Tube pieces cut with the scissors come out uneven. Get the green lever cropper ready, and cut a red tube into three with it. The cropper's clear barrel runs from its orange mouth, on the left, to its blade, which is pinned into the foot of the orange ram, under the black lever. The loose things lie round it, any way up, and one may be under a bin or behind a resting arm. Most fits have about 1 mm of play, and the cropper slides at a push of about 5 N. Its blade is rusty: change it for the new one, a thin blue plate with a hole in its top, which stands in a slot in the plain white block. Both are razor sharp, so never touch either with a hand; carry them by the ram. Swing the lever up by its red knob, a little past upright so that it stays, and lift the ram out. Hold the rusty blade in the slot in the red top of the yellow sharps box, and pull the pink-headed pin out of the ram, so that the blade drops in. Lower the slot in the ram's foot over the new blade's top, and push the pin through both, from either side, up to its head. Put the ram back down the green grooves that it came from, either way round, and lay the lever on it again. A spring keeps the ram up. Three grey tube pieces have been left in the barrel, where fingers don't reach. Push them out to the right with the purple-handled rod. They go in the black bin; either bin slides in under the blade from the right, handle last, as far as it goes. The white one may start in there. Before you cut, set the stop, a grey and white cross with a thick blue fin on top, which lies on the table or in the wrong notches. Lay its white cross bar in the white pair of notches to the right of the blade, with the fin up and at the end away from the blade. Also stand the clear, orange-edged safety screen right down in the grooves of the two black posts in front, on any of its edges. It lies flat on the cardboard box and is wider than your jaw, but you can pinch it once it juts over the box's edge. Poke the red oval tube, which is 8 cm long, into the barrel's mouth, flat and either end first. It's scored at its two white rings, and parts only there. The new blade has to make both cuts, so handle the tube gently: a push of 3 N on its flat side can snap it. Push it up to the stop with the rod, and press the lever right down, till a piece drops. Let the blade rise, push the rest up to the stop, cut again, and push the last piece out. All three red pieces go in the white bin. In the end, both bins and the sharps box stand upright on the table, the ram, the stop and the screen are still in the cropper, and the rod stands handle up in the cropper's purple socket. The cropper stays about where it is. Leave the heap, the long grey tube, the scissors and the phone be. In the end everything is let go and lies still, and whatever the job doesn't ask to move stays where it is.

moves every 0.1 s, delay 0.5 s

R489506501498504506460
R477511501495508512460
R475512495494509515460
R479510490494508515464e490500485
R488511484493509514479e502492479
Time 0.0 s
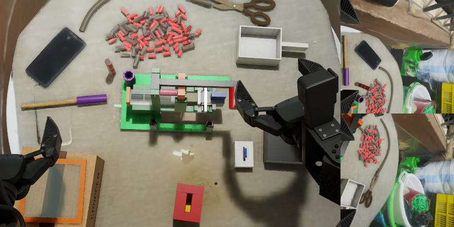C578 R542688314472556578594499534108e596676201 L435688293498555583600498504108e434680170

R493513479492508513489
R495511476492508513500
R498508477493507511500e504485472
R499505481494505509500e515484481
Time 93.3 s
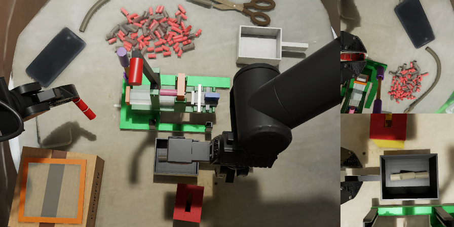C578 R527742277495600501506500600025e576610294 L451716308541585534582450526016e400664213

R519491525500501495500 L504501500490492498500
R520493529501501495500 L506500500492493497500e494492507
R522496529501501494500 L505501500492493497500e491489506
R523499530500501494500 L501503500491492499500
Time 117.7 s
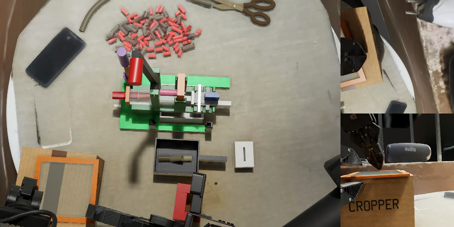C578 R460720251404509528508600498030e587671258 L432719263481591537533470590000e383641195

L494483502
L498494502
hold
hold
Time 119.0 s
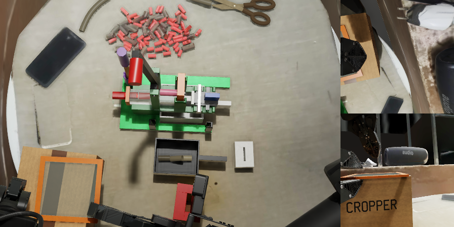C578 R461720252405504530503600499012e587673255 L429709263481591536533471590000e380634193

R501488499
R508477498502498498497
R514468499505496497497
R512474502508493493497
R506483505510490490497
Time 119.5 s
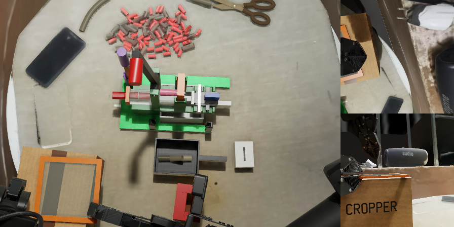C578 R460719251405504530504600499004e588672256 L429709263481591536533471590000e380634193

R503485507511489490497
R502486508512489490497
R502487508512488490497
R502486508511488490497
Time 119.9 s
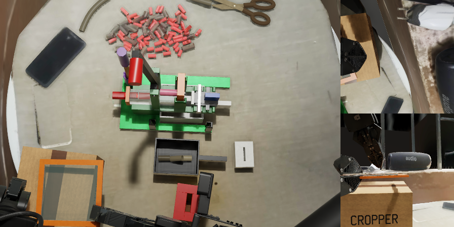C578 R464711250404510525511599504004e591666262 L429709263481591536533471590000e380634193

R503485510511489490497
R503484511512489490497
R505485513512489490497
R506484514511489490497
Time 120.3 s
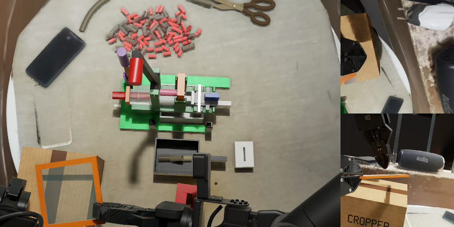C578 R465707251403521512524595520004e594655272 L429709263481591536533471590000e380634193

R508484517511489490497
R509483519511488490497
R511483524511489490497
R512481527512489490497
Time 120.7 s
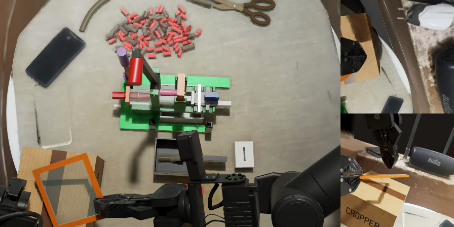C578 R467704254407537500534586538004e595640281 L429709263481591536533471590000e380634193

R516482529511488489497
R518483532511488489497
R519486533512489490497
R520489530512489490497
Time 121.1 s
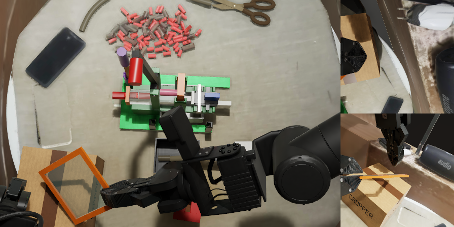C578 R471700258416553490539573556004e596622286 L429709263481591536533471590000e380634193

R522494525511489490497
R523497523511489490497
R524501519511489489497
R524503518511488489497
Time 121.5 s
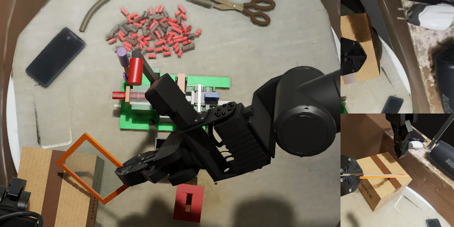C578 R479695268428568484539558572004e596603286 L429709263481591536533471590000e380634193

R525505516511488490497
R526507515512489490497
R527509512511489490497
R527509510511488490497
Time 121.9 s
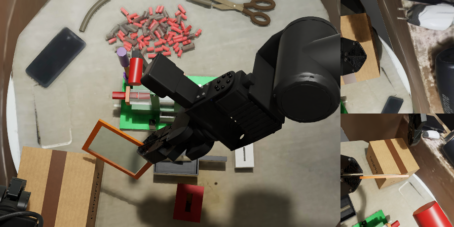C578 R490694277443581485533540585004e594591285 L429709263481591536533471590000e380634193

R526508510510489490497
R522507509508490491497
R516506507507492493497
R509506507504496497497
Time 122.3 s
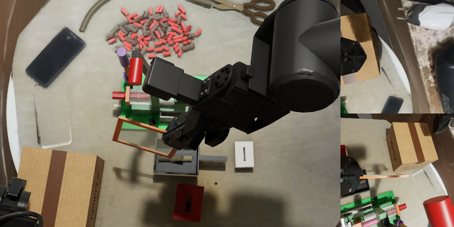C578 R502698284460591492521518596004e590584284 L429709263481591536533471590000e380634193

R505505509501498499497
R504505510501499499497
R503504509
R502504505
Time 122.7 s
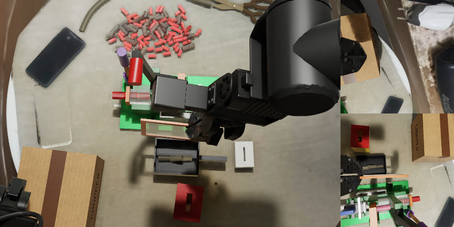C578 R511701288473596499509503600004e588580284 L429709263481591536533471590000e380634193

R502503505500499499497
R502503506
R501503506
R501503504501499500497
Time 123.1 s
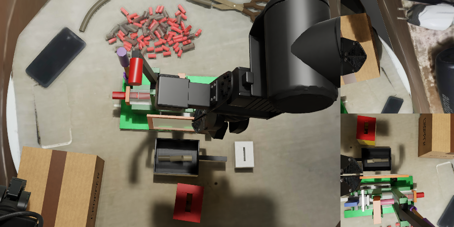C578 R513702291475597500506501600004e587580284 L429709263481591536533471590000e380634193

R500502502
hold
hold
hold
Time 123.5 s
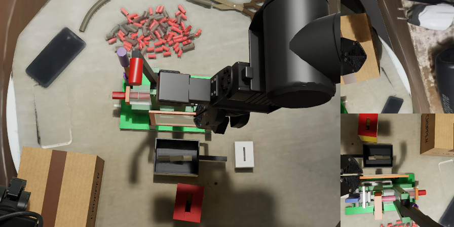C578 R514704294476597501506501600004e587581284 L429709263481591536533471590000e380634193

R499502500 L506500510505506503540
R499503500 L511501520510512507540
R500504501 L514505521511513508533
R499504502 L514505520510513508514
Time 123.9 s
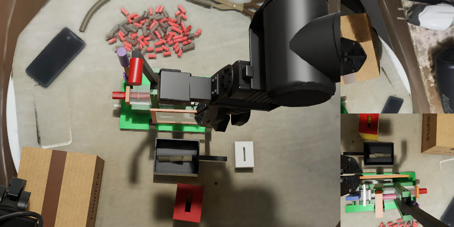C578 R514704295476597501505500600004e586581284 L429709263481591536533471590000e381635193

R499505501 L514505519510513508500
R499506500 L514504520510513508500
R500507500 L515505519510513508500
R500506500 L515504520511513508500
R500513500 L516505518510512509500
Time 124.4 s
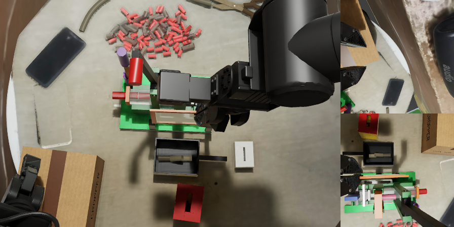C578 R514705295476597501505500600004e586582285 L434708273480581554552462576039e382640195

R500520500 L517504517510512509500
R501524499 L518503517511513509500
R500523499 L517503517511512510500
R500517499 L518503517511512510500e509515501
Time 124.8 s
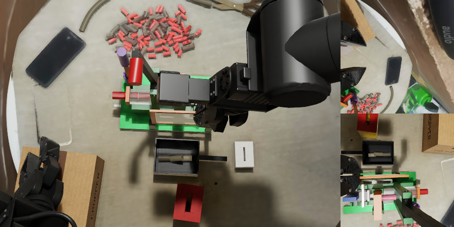C578 R514708295476597501505500600004e585584286 L440708281482570569568458560040e384644196

R500511499 L519502517511512509500e509514501
R500505500 L518504514511511510500
L519503514511511510500
L521504513511511510500
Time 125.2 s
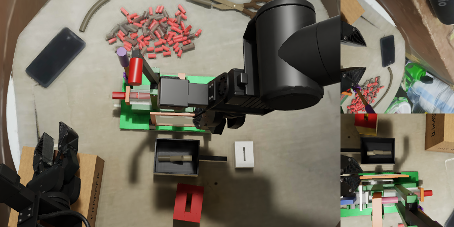C578 R514715295475597501505500600004e584588288 L447708289488555583583460539040e387649198

L521501514511511510500
L521502514511511511500
L521501515512511511500
L522502515511511510500
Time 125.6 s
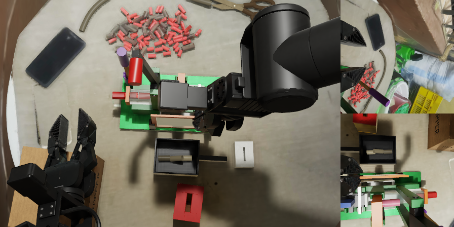C578 R514719295476597501505500600004e583591289 L455708296496538592593468517040e390654200

L521502514511511510500
L512502509507507507500
L506503510503503503500e506506502
L508501512503503502500e507507503
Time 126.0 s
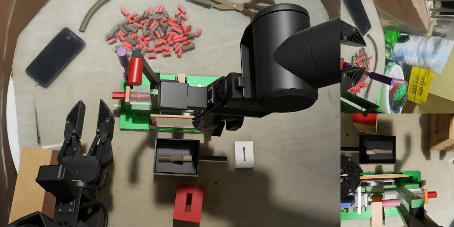C578 R514719295476597501505500600004e583591289 L465708303509520598598483494040e394659204

L507501512503502502500
L505502509502502502500
L504500509
L504500507501501502500
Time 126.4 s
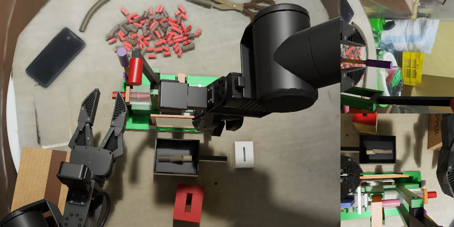C578 R514719295476597501505500600004e583591289 L471708307518511598598494483040e397662208

L504500506501501502500
L503500506502502501500
L503500506
L503500506501501501500
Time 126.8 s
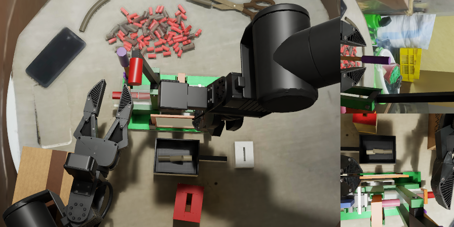C578 R514719295476597501505500600004e583591289 L474708312520509598598497480040e400664209

L503500503
hold
hold
hold
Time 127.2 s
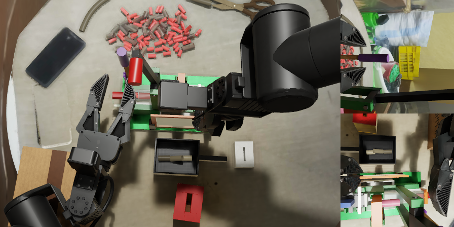C578 R514719295476597501505500600004e583591289 L475708314522507597598499478040e401665211

L503500509500500500495
L505501518500500500495
L505500523
L504501523
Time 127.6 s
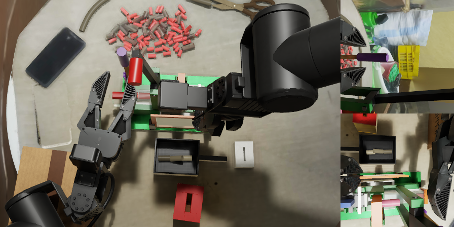C578 R514719295476597501505500600004e583591289 L476708315522507597597500478040e401666212

L503500516
L501500509
L500501504500500500465
L500500502500500500465
L500499501500500500476
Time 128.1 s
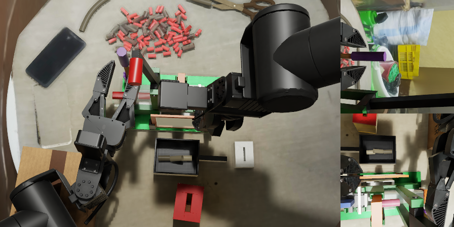C578 R514719295476597501505500600004e583591289 L478709322523507597597499477035e404667215

L500500500500500500483
L500500500500500500483
L500500500500500500483
L500494500
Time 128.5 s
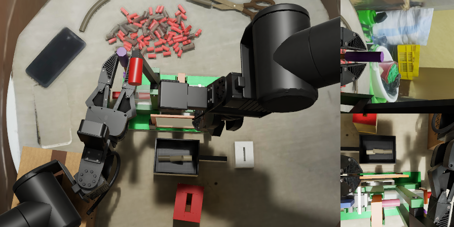C578 R514719295476597501505500600004e583591289 L478709325523507597597500477021e406668217

L500487500
L499474500
L499466500
L500461501e487489495
L500473501e492494495
L486483495498497495490
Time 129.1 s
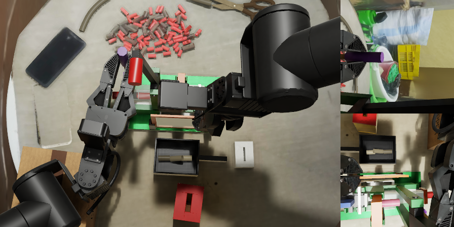C578 R514719295476597501505500600004e583591289 L478708325523507597597500477018e405667217

L473489490494495491490
L475490491495495492490
L475494490496495492490
L469498488494494490490
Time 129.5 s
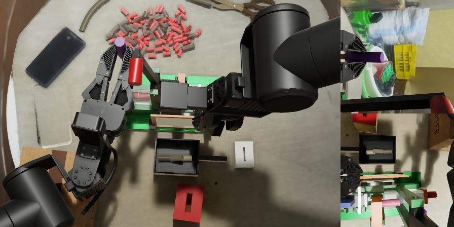C578 R514719295476597501505500600004e583591289 L478695326523507597597500477018e400662216

L470500489494495491490
L472502490494494489490
L468505489492493487490
L480504492494496492490
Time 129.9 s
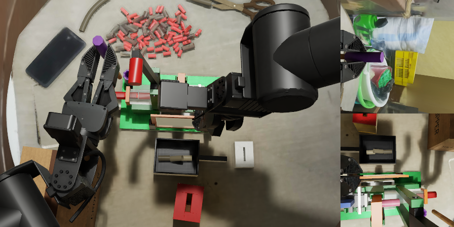C578 R514719295476597501505500600004e583591289 L470690323517510598598488484018e395658212

R500500500501501500514 L483506494494495492490e497497487
R500500500501501500509 L479510493492493487490e497497486
R500500499500500500506 L475515492490491486490
L478517494490491486490
